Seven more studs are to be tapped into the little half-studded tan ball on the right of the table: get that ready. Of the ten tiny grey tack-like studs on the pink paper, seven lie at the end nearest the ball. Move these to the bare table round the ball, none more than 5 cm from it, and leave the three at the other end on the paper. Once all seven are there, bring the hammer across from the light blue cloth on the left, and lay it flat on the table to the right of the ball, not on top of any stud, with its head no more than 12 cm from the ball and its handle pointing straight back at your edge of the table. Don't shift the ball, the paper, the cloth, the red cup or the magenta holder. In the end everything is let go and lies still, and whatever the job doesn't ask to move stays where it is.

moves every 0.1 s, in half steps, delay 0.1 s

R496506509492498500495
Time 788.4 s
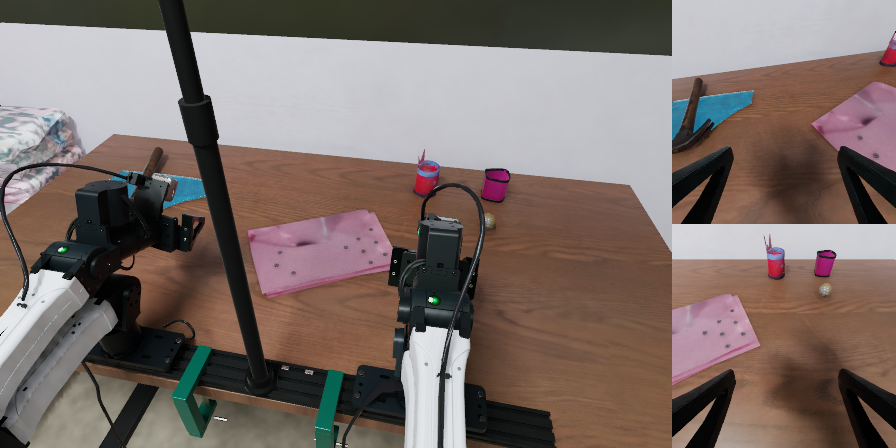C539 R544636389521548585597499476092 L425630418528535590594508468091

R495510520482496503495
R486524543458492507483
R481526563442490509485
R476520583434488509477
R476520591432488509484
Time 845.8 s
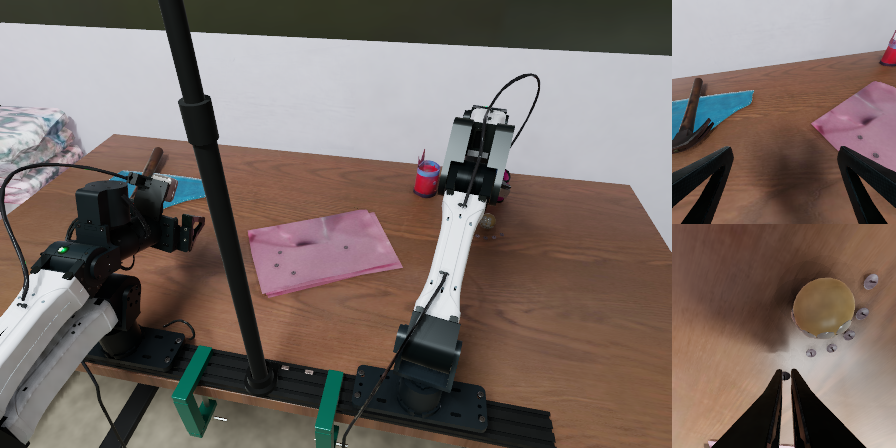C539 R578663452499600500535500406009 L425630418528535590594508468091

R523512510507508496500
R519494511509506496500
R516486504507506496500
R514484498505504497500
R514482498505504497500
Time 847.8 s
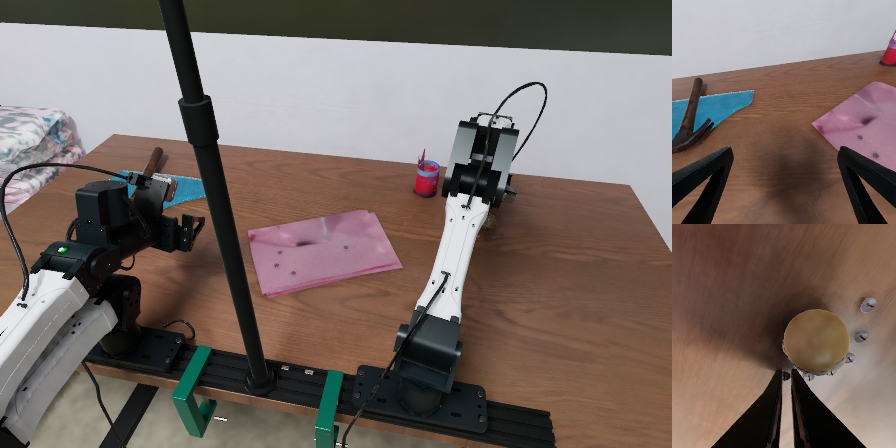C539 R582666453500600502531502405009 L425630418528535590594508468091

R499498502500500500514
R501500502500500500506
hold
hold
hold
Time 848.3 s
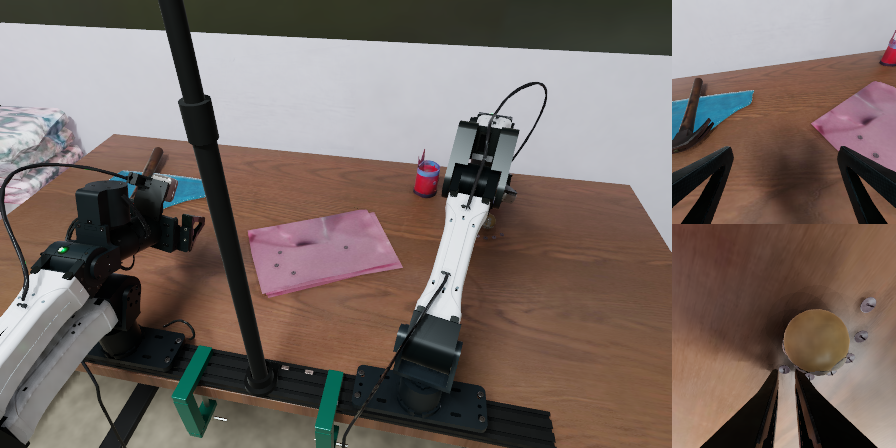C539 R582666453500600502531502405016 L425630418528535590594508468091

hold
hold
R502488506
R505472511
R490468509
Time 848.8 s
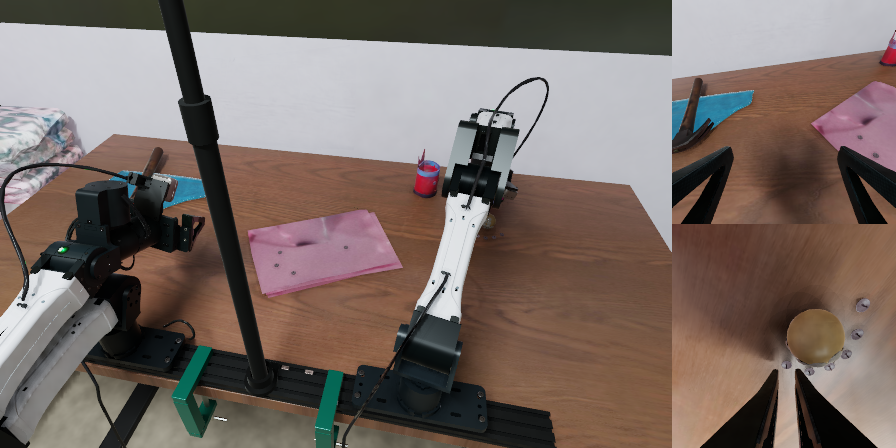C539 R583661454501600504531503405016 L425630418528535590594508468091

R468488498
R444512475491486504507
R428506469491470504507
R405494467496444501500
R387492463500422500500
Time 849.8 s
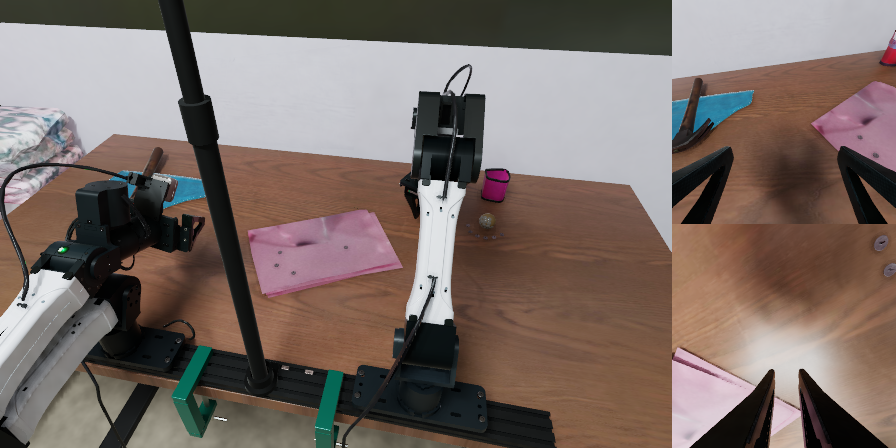C539 R547656445500600502581501441022 L425630418528535590594508468091

R349516452494400500500
R361518451496402499500
R372518452496402499500
R403520459494416500500
R426520468496428499500
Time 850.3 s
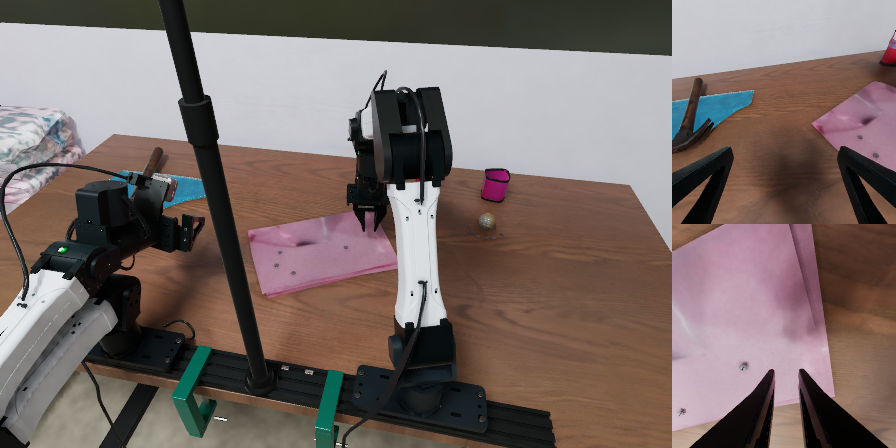C539 R517657438500600500600500500022 L425630418528535590594508468091

R443532471496452499500
R449542470496472499500
R464544474494486500500
R482544480492492500500
R497542480492496500500
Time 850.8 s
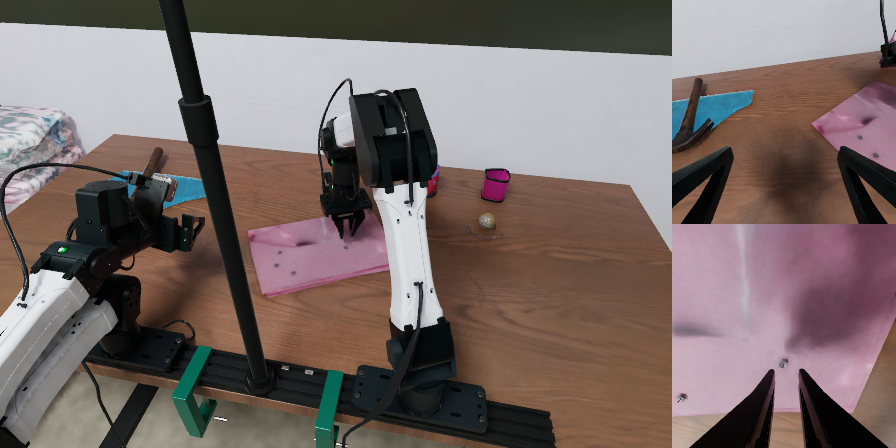C539 R506659435500600502597500524022 L425630418528535589594508468091

R500546477491496498500
R501546473489496499500
R502542475489496499500
R502538475489496499500
R502536477489496499500
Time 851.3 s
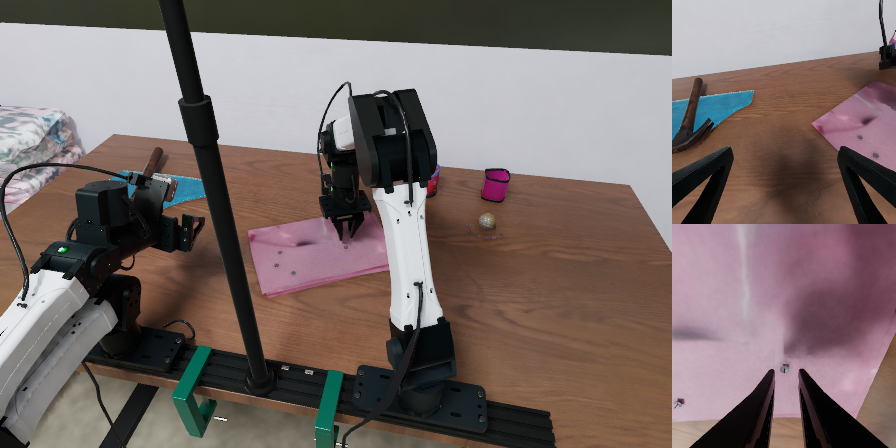C539 R506661436499600503597500525022 L425630418528535589594508468091

R502536477489498499500
R500536477489498499500
R501532481491498498500
R498524486492498500500
R497514490
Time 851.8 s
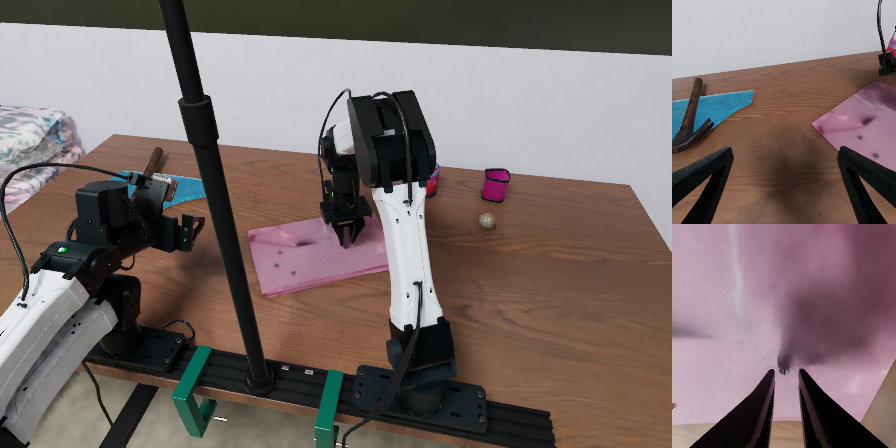C539 R506664433500600499597500525022 L425630418528535589594508468091

R495504497
R496500499
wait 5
R499508498498500501500
R499518496496500499500
R501518496496500499495
R499510498498500499495
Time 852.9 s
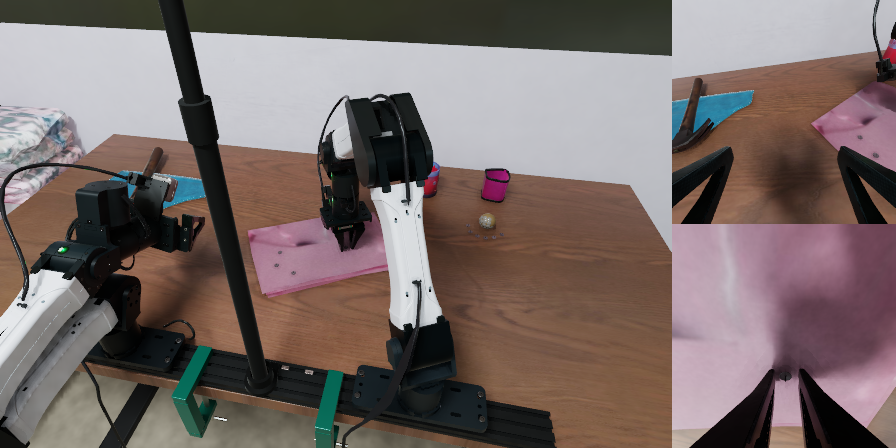C539 R506666432501600497597500526021 L425630418528535589594508468091

R501510498498500499495
R501510498498500499495
R501510498498500499495
R501510498498500499495
R501510498
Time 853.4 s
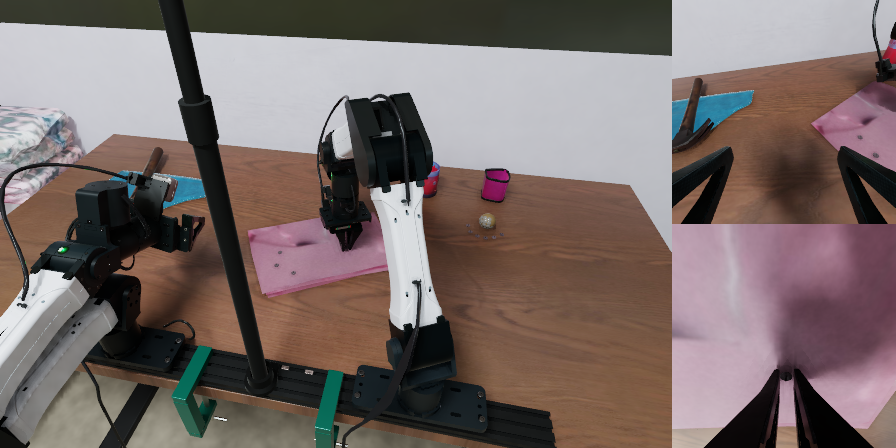C539 R506666432500600497597501526013 L425630418528535590594508468091

R501510498
R501508498
R501508498
R501508498
R499504498500500500495
R500500500500500500495
R500498500500500500495
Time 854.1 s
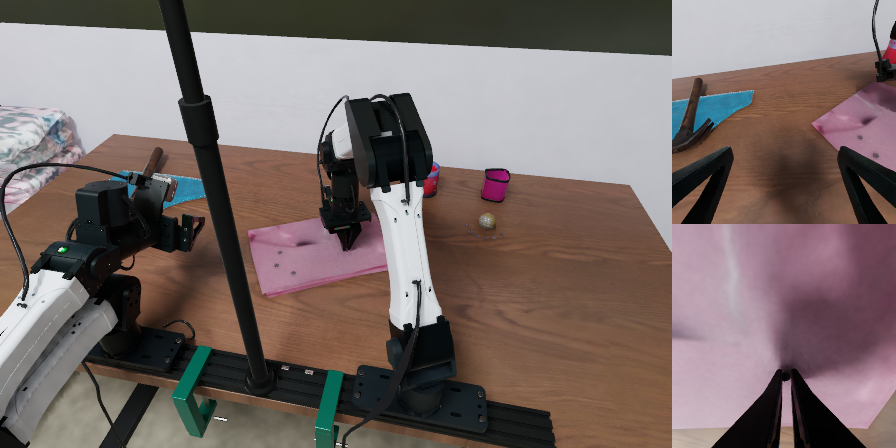C539 R506666432500600497597500526009 L425630418528535589594508468091

R501496502502500499495
R498480507507500502495
R497464513511500503509
R520452513507500502500
R543440514500500500500
R554438523504522501500
R559442543516544504500
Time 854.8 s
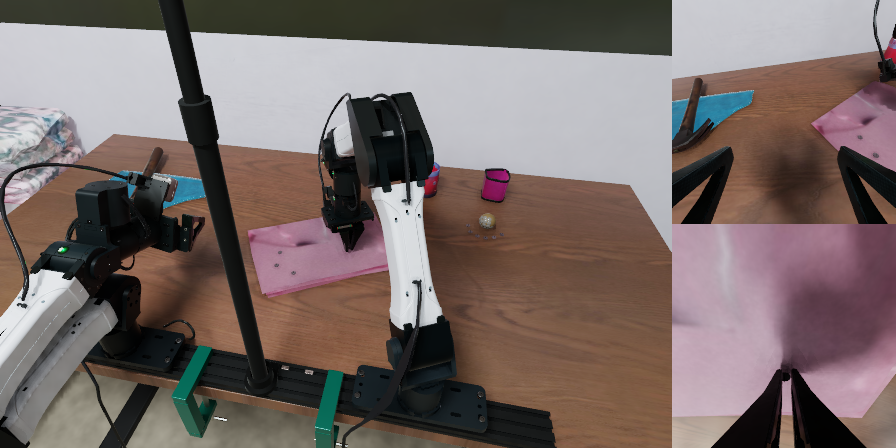C539 R510664432501600493597501525009 L425630418528535589594508468091

R571452544517568504500
R582452545517584504500
R600450551517596504500
R612452556519602503500
R618456556519604503500
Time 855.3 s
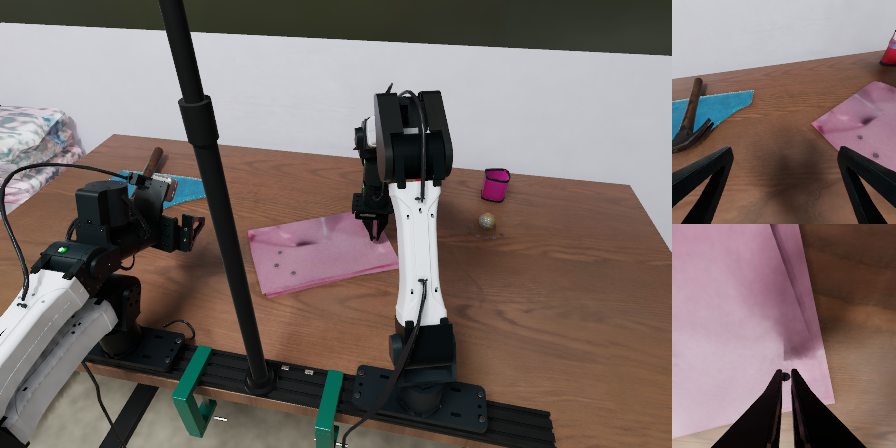C539 R525662437500600496599500483009 L425630418528535589594508468091

R619464552516602504500
R619472552514602505500
R618474550514602505500
R620472548513604503500
R621470545513604503500
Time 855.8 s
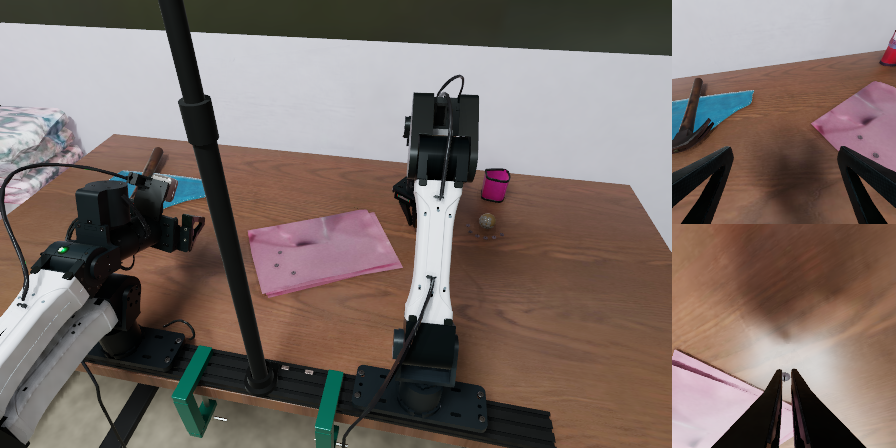C539 R549660447499600504570503429009 L425630418528535589594508468091

R619470546513604503500
R619472544513604503500
R607474538513604503500
R598476535513602501500
R582478528511584501500
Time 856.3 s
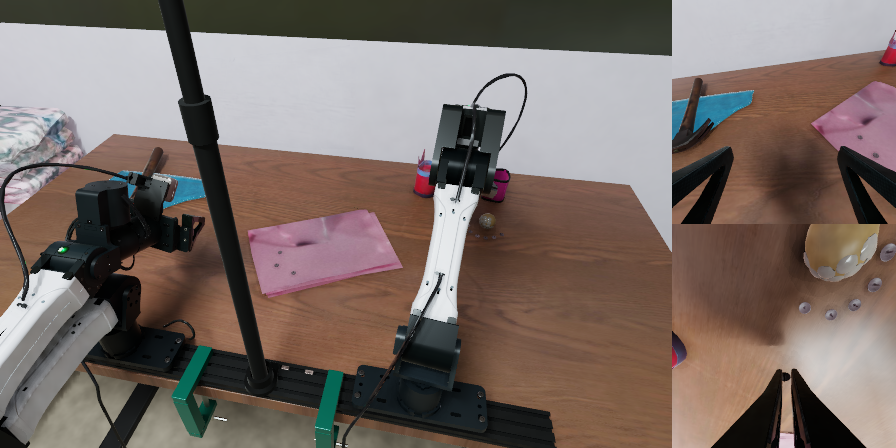C539 R572660455501600508509508401009 L425630418528535589594508468091

R575480526510566499500
R565494520508544498500
R558510516507528496500
R541516506505516497500
R529514501503512497500
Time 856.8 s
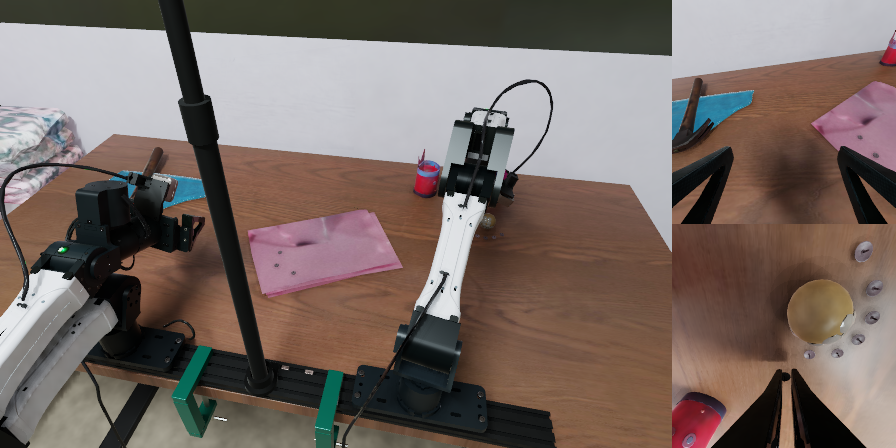C539 R581664459501600508484509402009 L425630418528535589594508468091

R523496502507508494500
R518490497503508495500
R517486494501508498500
R517480495503508497500
R517480495503508495500
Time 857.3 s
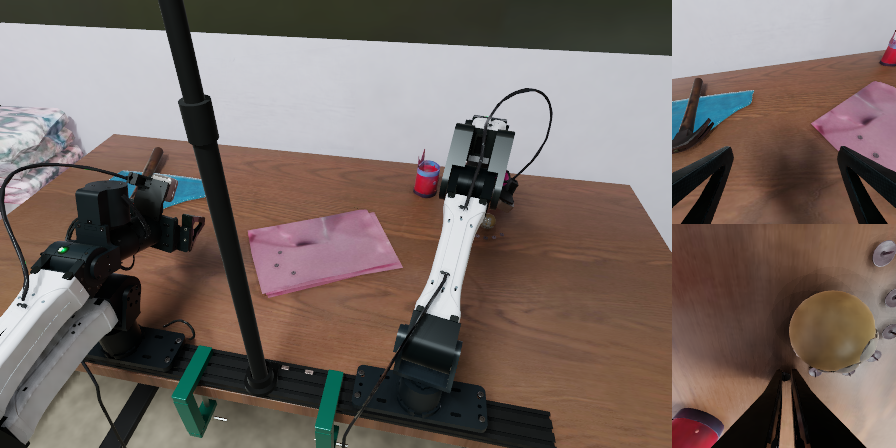C539 R582668460502600510483510402009 L425630418528535589594508468091

R517480495503508495500
R517480495503506497500
R517482495503504495500
R514482496
R508482500
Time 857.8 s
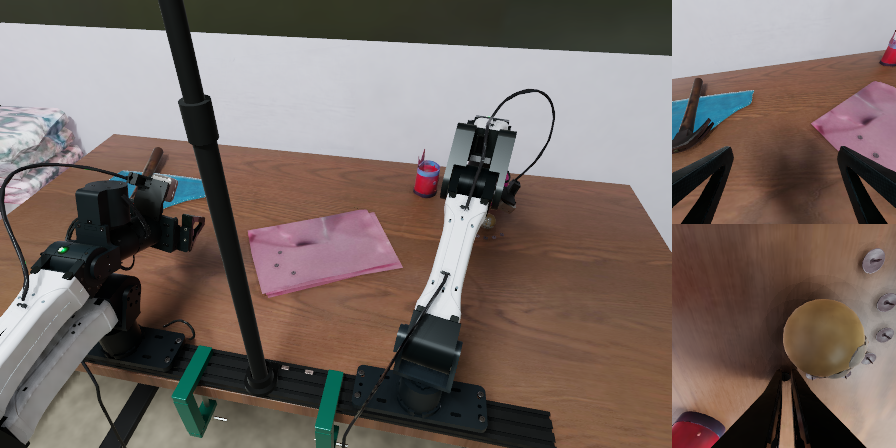C539 R583668459502600509480510402009 L425630418528535589594508468091

R503482505
R500482508
R500482508
R498484509
R498488507
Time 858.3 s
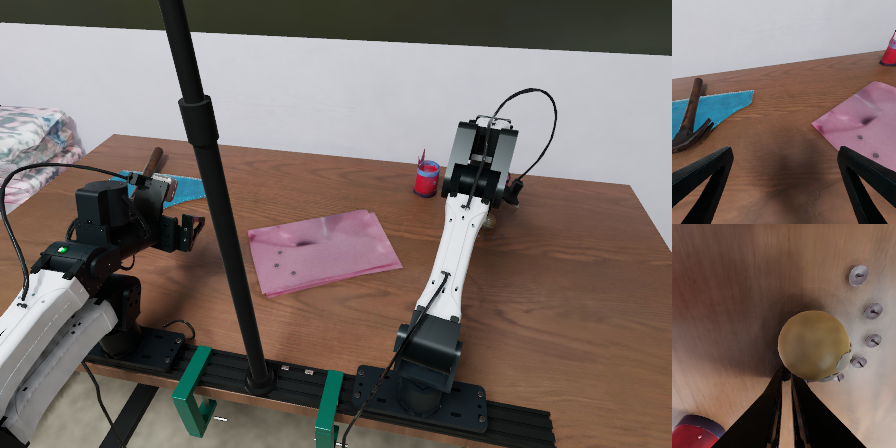C539 R584666458504599509480510403009 L425630418528535589594508468091

R497494505
R497500503
R497502503
R497502503
hold
R499502502501500502514
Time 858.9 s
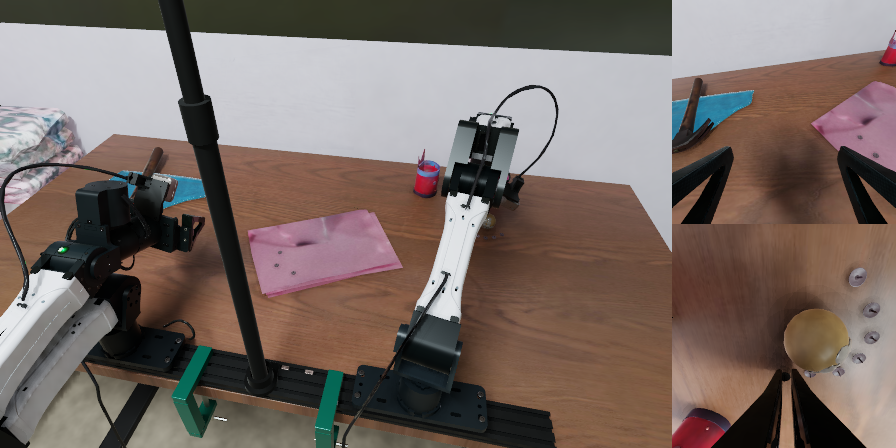C539 R584665459504599510480511403009 L425630418528535589594508468091

R499502502501500502506
hold
hold
hold
hold
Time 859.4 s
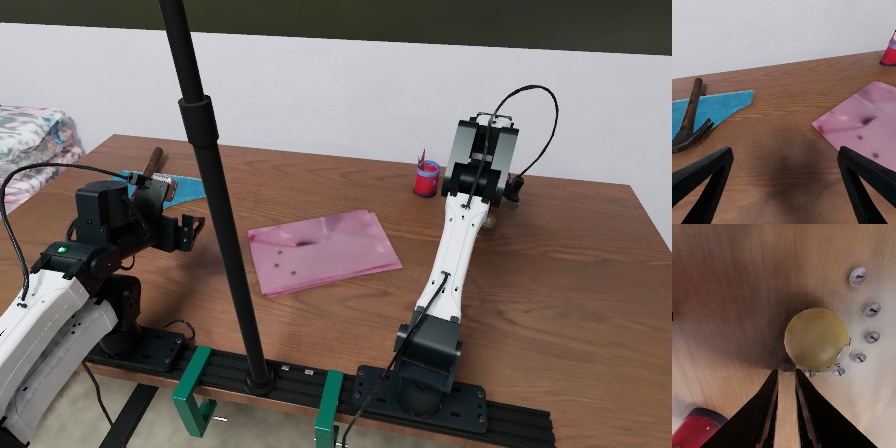C539 R584665459504599511480512403016 L425630418528535589594508468091

hold
R501490502 L491502513494498502500
R503476503 L482504525490496501500
R498446494 L457508557474492503489
R491434482 L440502581465492501489
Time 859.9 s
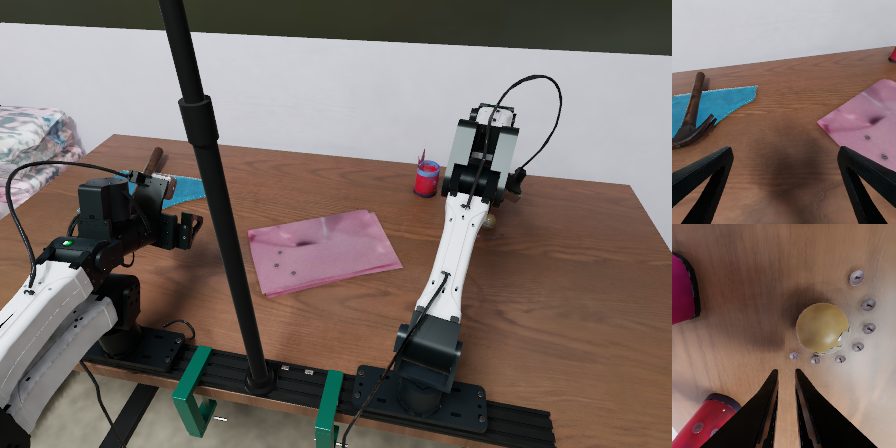C539 R585659460505599513480514403016 L422632421524540589596506471089

R484444469492494502507 L423498609455490501484
R483436475499488498507 L417498627451492502489
R484438477499466498500 L408494639452490504484
R479448466492446500500 L399496644452488504489
R476472463484428502500 L392500643452484506484
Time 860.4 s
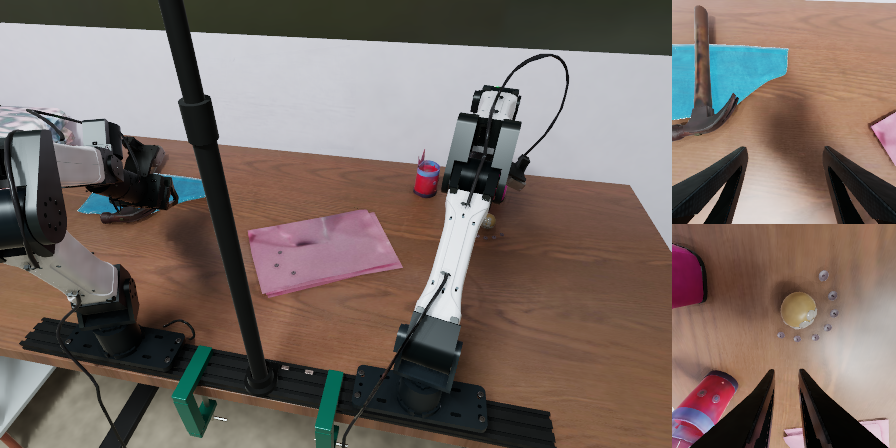C539 R582649455502600509487509401022 L404637444514574566598496483062

R477486473484418502500 L385508645451482511489
R482490486490430501500 L385520639454480512494
R483504490492442500500 L384528635456480513500
R485516491492462500500 L391536621460480512500
R487518491492476502500 L395540614462480512500
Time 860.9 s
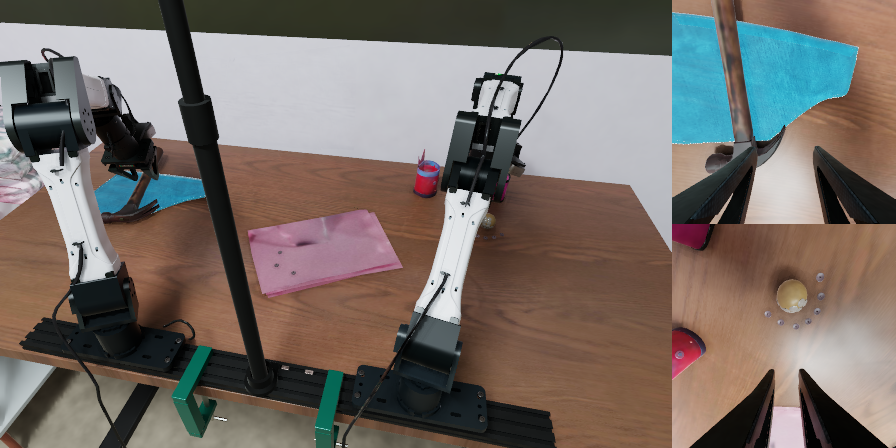C539 R579644451500600503527503404022 L382644475506596529600494497049

R491518490492488502500 L418532583474482511500
R491518490492492502500 L435524562486486510500
R491518490492494502500 L460508529494490508500
R491518490492496502500 L472500518500492506500
R491518490492496502500 L480502503499492502500
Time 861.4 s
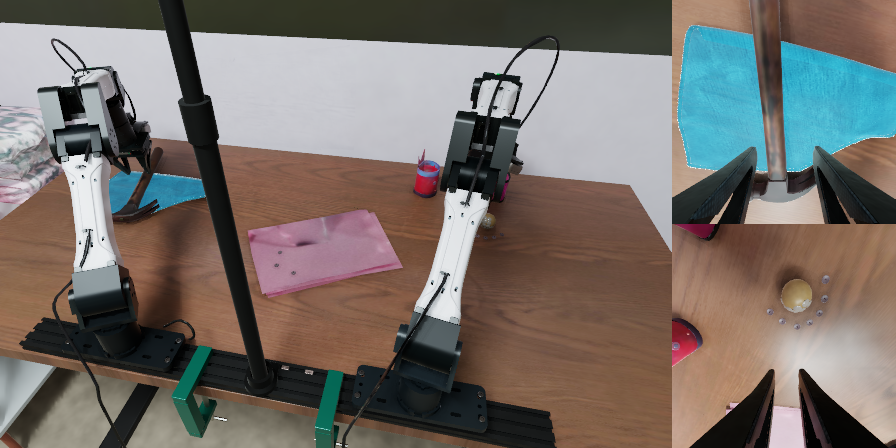C539 R579644451499600503531503405022 L374648487502599516600498502049

R494514493492498502500 L485506498498494501500
R497510495 L487512497496494501500
R502508501 L486512495496494501500
R504506507 L487510497496494501500
R504502507 L491504498
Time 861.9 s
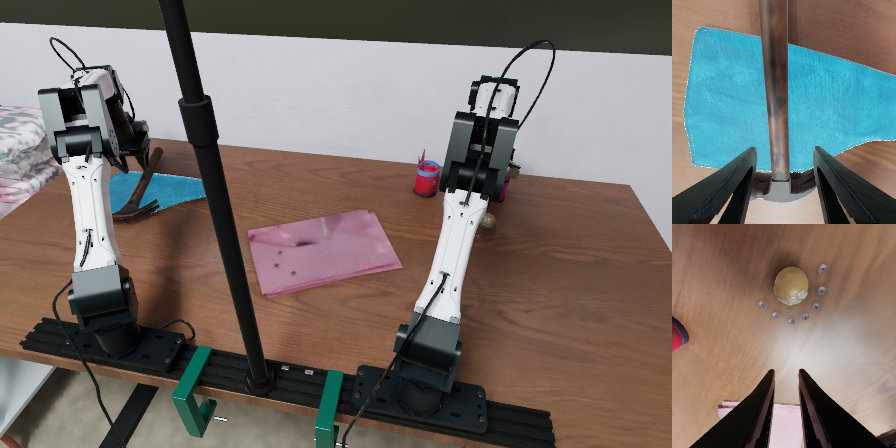C539 R577646449498600499533499405022 L372649487500599515600499504049

R503500505
hold
hold
hold
hold
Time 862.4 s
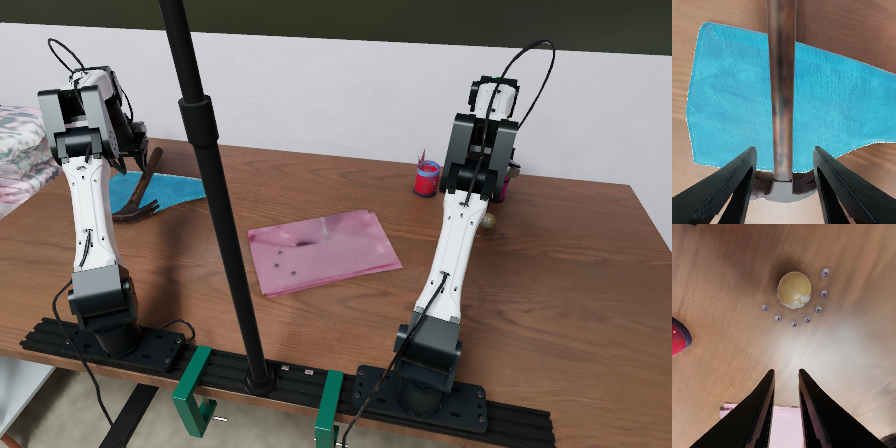C539 R578646450498600499533500405022 L371649487500599515600499506049

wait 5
L499516502
L495530505500498500500
L496558507
L497582505
L500588494493498498500
L502582491491498496500
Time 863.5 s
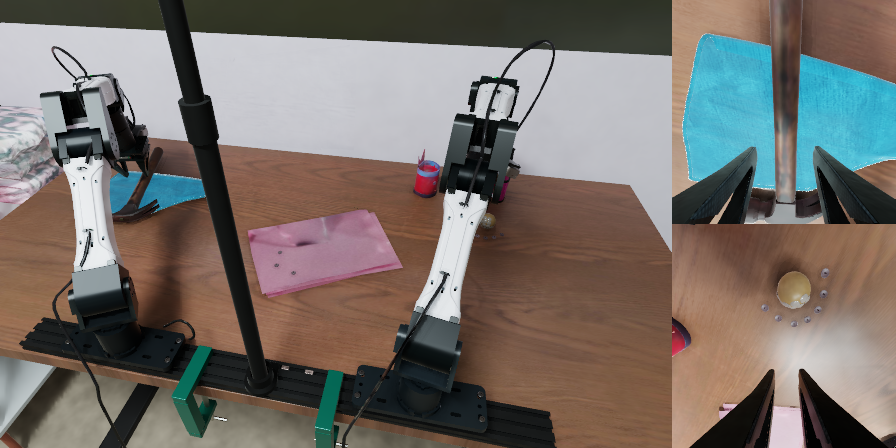C539 R578646450498600499533500405022 L370655491499598519600500506049

L501552498493498498500
L498528507
L496510509
L498498509
L499496504
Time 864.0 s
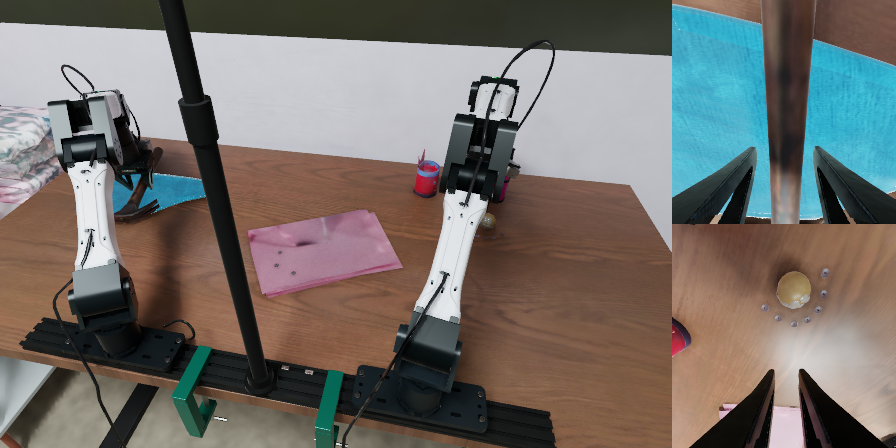C539 R578646450498600499533500405022 L370663491500599515600499507049

hold
hold
hold
L500500500500500500460
L500500500500500500460
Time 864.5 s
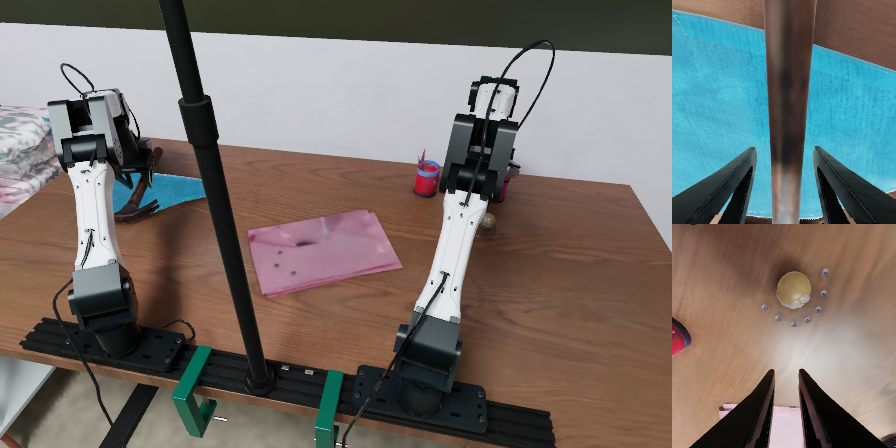C539 R578646450498600499533500405022 L370663491500599515600499507039

L500502500500500500473
L498500501500500500473
L498500499500500500473
L499484498
L501468496
L507434486
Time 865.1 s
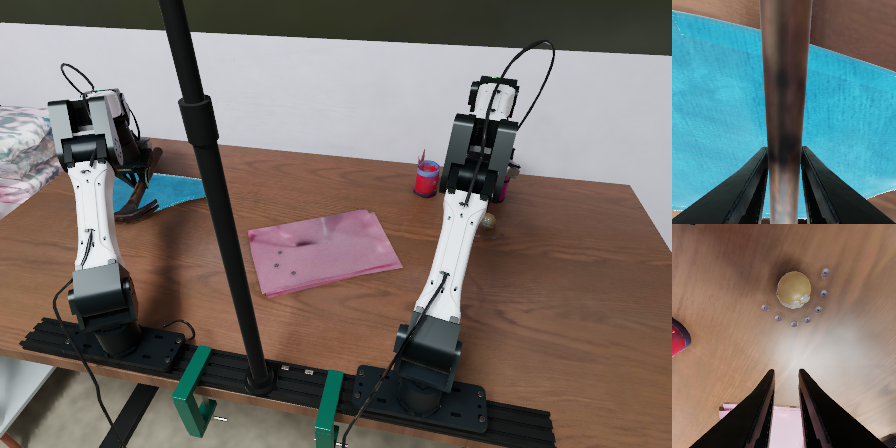C539 R578646450498600499533500405022 L370663491500599515600499507028

L513402478
L521392478508506506490
L528380480513514511490
L549374481522538521490
L568372482526562530490
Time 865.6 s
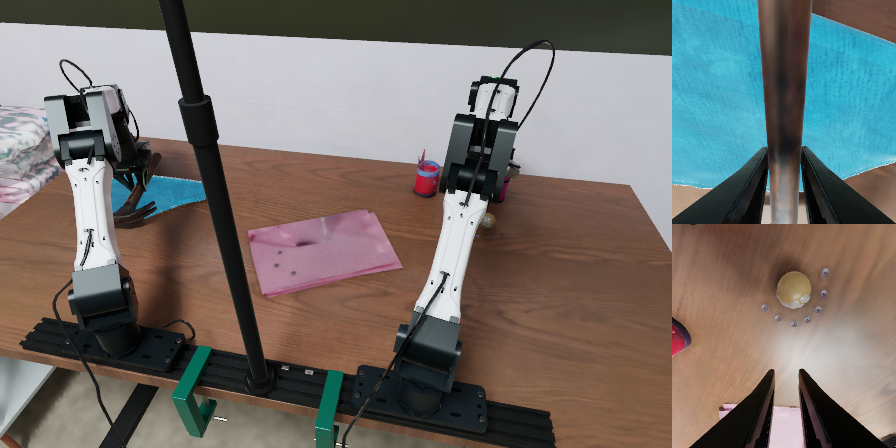C539 R578646450498600499533500405022 L372659483500600507600500506028

L595376477526582539490
L608386470523594542490
L609398466527596542490
L602406461532596543490
L599410460536596542490
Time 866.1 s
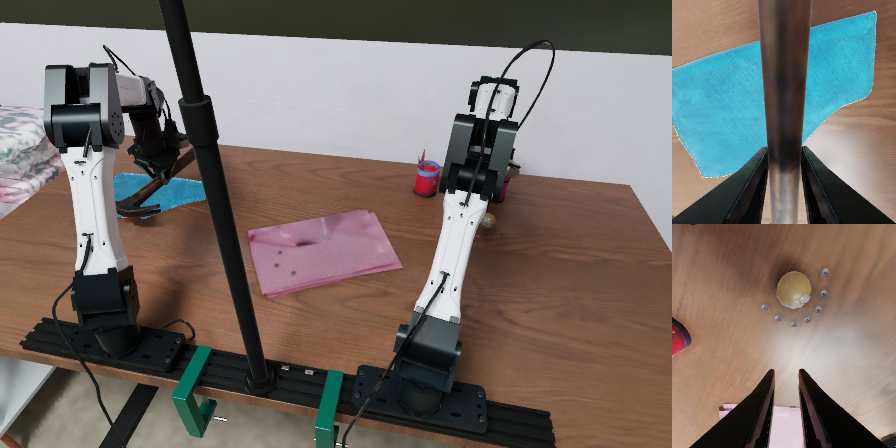C539 R578646450498600499533500405022 L394649478489597522588520457028

L594412457538596542490
L597414460543596538490
L602418461546594534490
L604422461551594528490
L609426459552596524490
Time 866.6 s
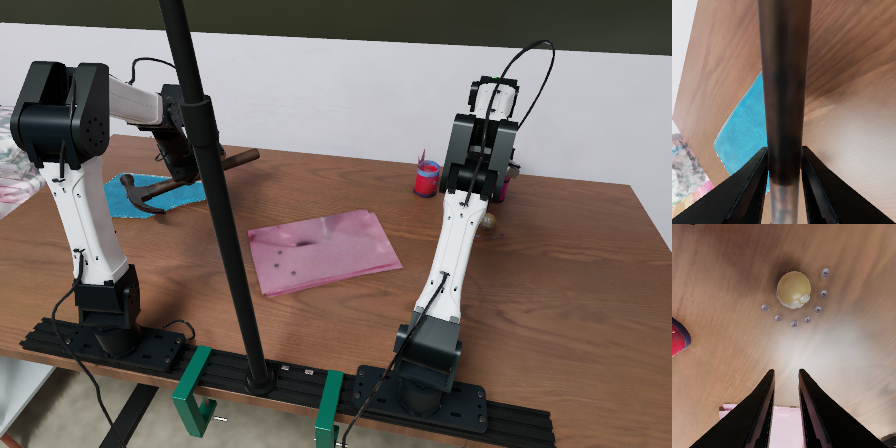C539 R578646450498600499533500405022 L414642469492586550544548424028

R485496498509494502500 L615430458552598516490
R468492498516488504500 L619434457554598511490
R425472488534472512508 L627434457556600502490
R390440489554458517508 L632436451555602496490
R362416486568448522510 L637436448555602490490
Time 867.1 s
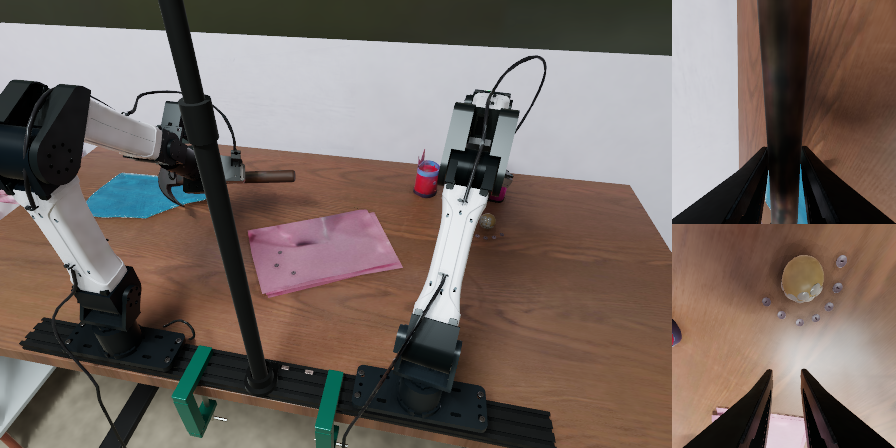C539 R573651449497600507538508408028 L434638461522569569497572430028

R348416486571440527506 L641434445556604484490
R351436483565440529509 L643432438554606476490
R359454481557442531506 L646434433552608468490
R355460482556448539515 L639448429543604468490
R347454484556454550512 L630466419536600470490
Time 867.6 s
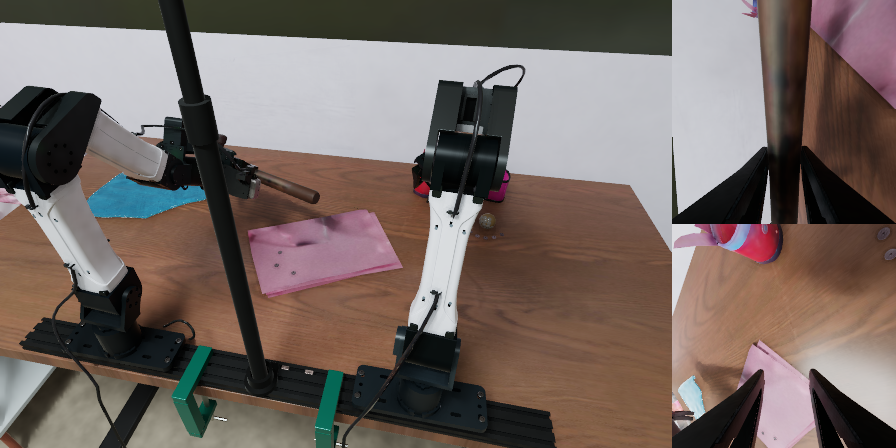C539 R548639449476585547560551438044 L458632456567542561476590464028

R337448486557454560518 L623466415530598465490
R333444483556454566512 L617458416529598460490
R342452479538454569508 L615452417524598457490
R354462470520454569500 L614440421523600453490
R367466474509452568500 L590436431519584460490
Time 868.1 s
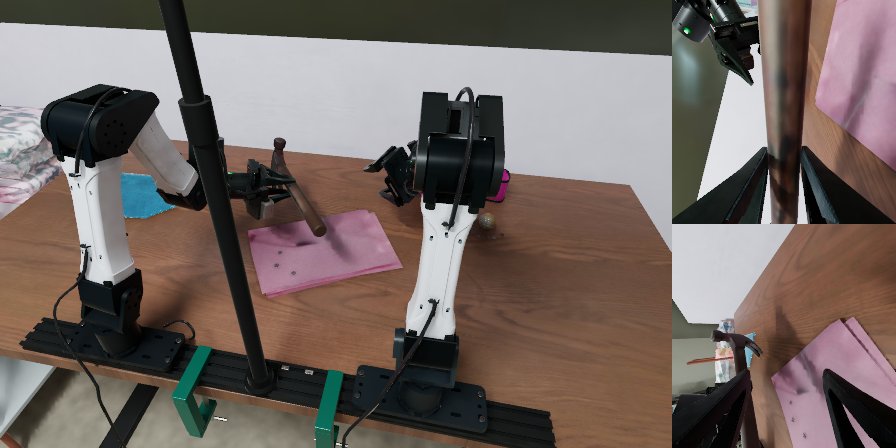C539 R520631452440547564549585483065 L480634447596517521485598489028

R376486474499448566500 L562446436509568473490
R390506473488452559500 L530458449504546484490
R404510471482456550500 L514460465506528490490
R415508474480460542500 L505460478509516494490
R423504483480462536500 L504460484511512493490
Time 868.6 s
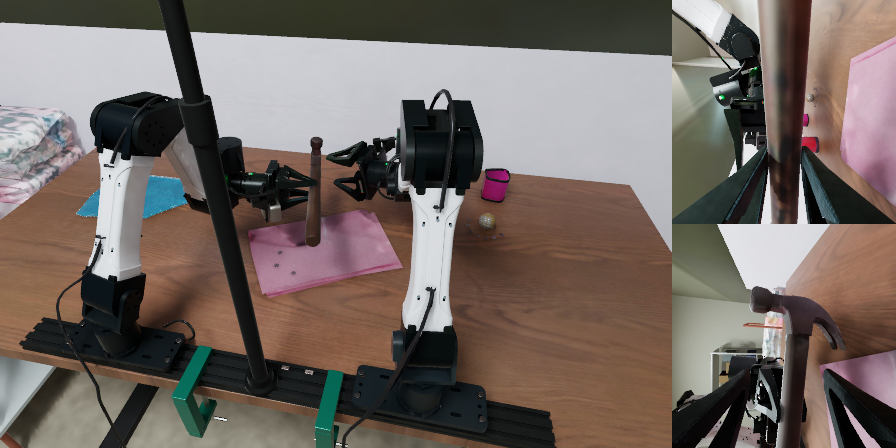C539 R497627454413515548519598504066 L490631439600503492496600493028

R436500492483466531500 L505460488513510493490
R445494496484470527500 L505460488513510493490
R467496492484480517500 L504466491511508495490
R483498490484488508500 L502472493509504496490
R496494491493492504500 L501476498509502496490
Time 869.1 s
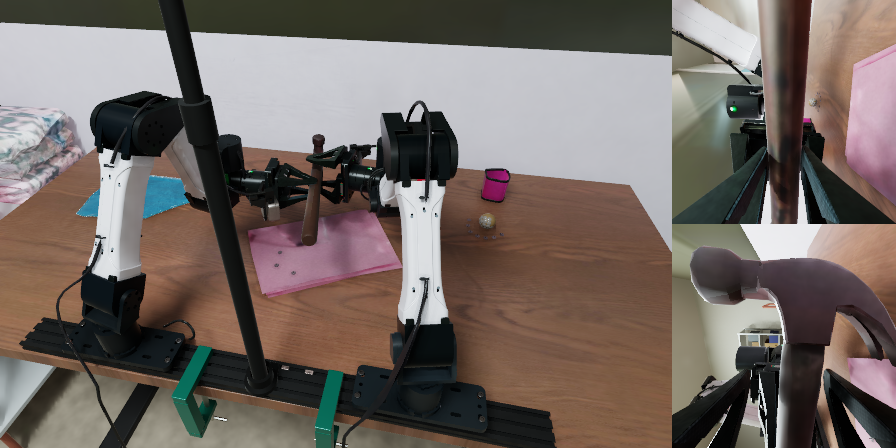C539 R486628455405501532501600499066 L490629438599502488498600495028

R498492492501494502500 L500476500507500496490
R500492492 L500480500
R500494492 L501486502
R500496494 L501494502
R501498496
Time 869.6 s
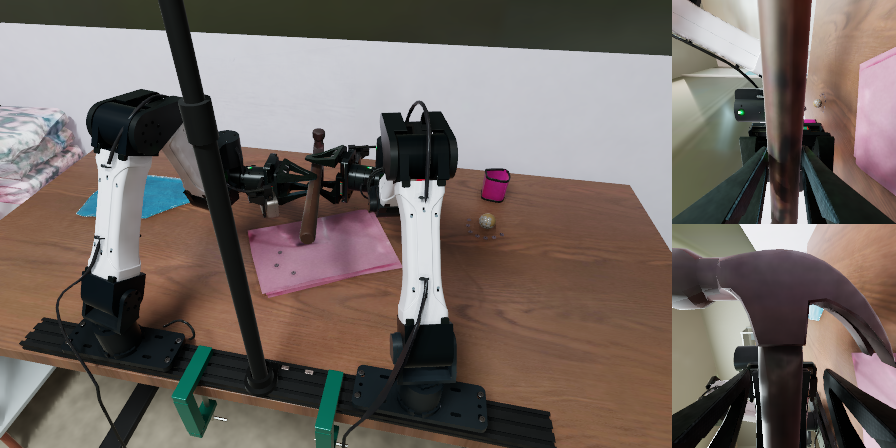C539 R486627454405501530500600497066 L490626438599500487499600498028

hold
hold
hold
hold
R511498501500502500493
R516496500500502500493
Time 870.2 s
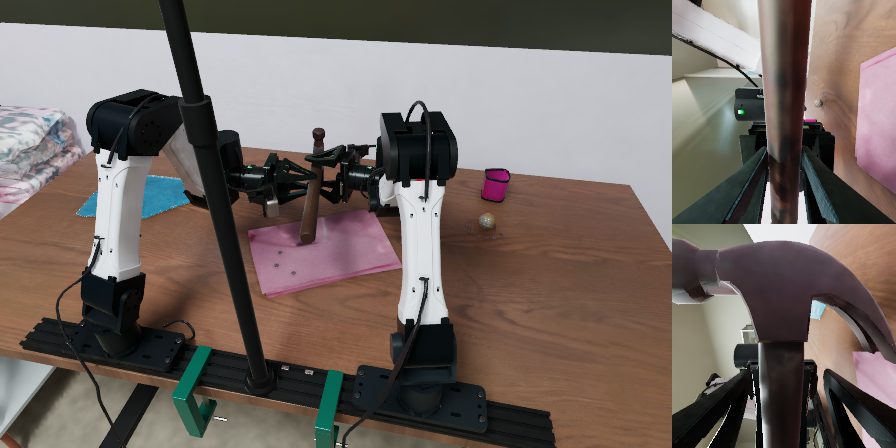C539 R485627453404501529500600498064 L490626438599500487499600498028

R520496499500500500488
R527494499500500500491
R522494498500500500460
R512494499500500500460
R506492498500500500468
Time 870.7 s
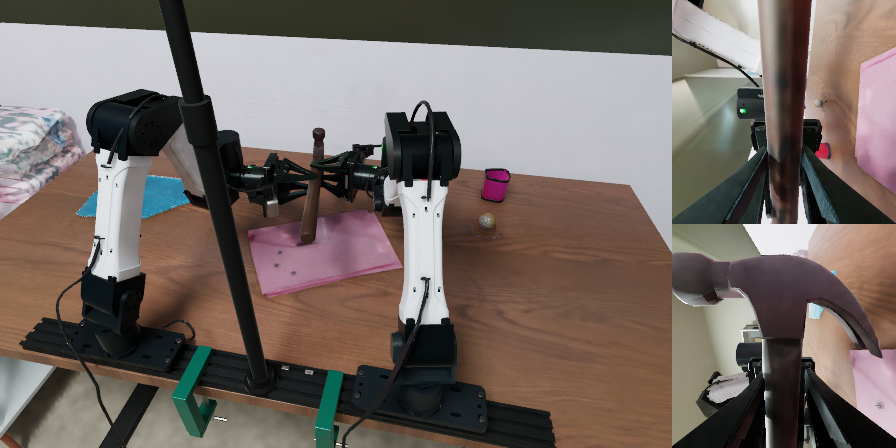C539 R488627453404500529500600498031 L490626438599500487499600498028

R506496498498500501473
R506496498498500501473
R506496498498500501473
R504496499
R504496499
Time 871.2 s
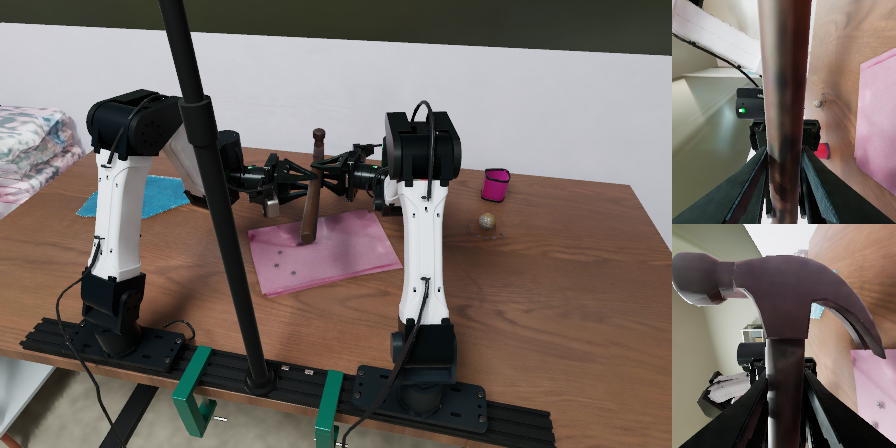C539 R489627453404500528500600498028 L490626438599500487499600498028

R504496499
R502496499
R502496499
R502496499
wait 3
L500502500501500502533
L500502500501500502533
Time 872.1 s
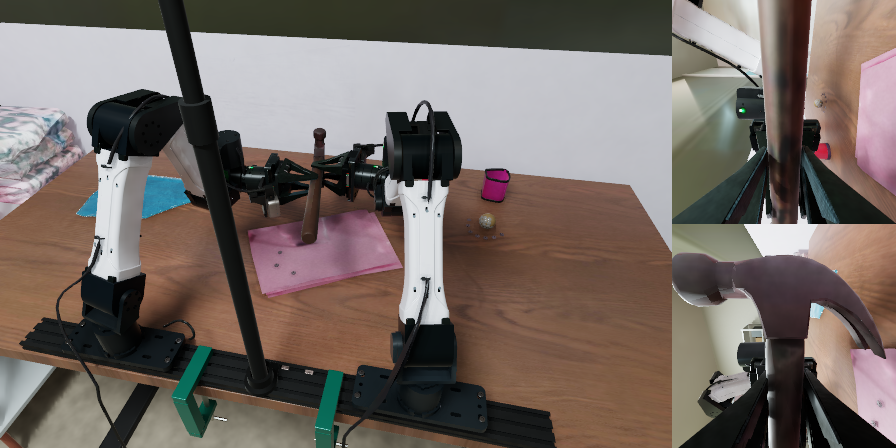C539 R489626453404500528500600498028 L491626438599500487499600498031

L500502500500500500526
R496492501 L498514499493500504500
R494492500 L498522499489500505500
R494492500 L498522499491500504500
R494492500 L484516500494496502500
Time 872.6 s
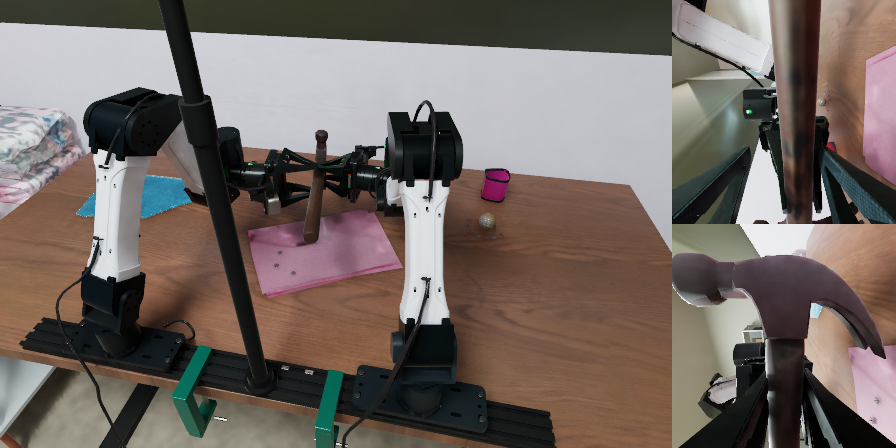C539 R490627453404501529500600496028 L491624438599500487500600502060

R496492501 L469516502494492502500
R514494496504506493490 L430516510492480502500
R531494492503512487490 L399514516492472502500
R552490485507520480490 L375498534494458502500
R573474487520526474490 L368488549498448501500
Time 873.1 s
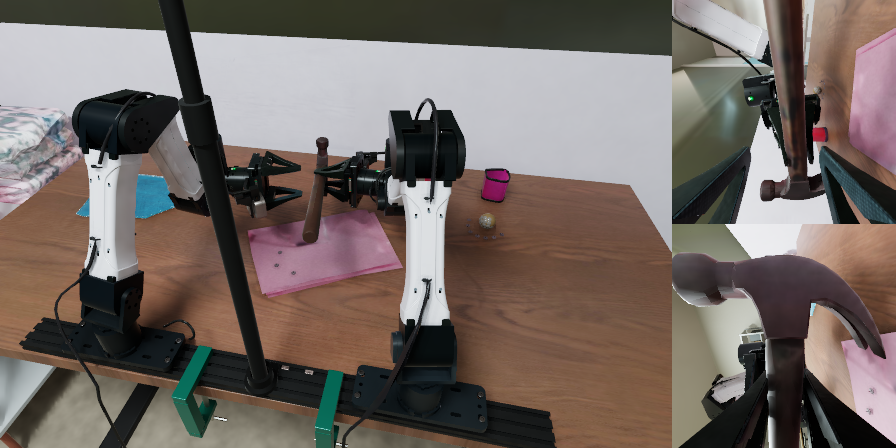C539 R491630451405507531503599487028 L479626441600500499500600500060

R579470492524526465490 L374486557498444501500
R570476492522522459490 L382492563498444501500
R580484492519524446490 L412496550498454501500
R596486494518526433490 L435502535496466499500
R612482500519518429490 L465506517496480499500
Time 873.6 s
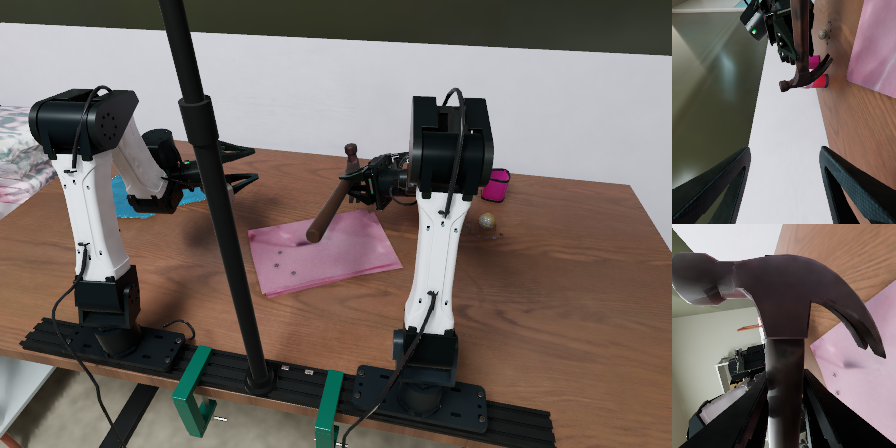C539 R507632447418533547524594476028 L456622453595500531500600501060

R619474513523508430490 L481508507496488499500
R640478513520498427490 L490508501496492499500
R657488507512492425490 L491508498496494499500
R670494502507486424490 L491508498496494499500
R675506504504482427490 L493508498496494499500
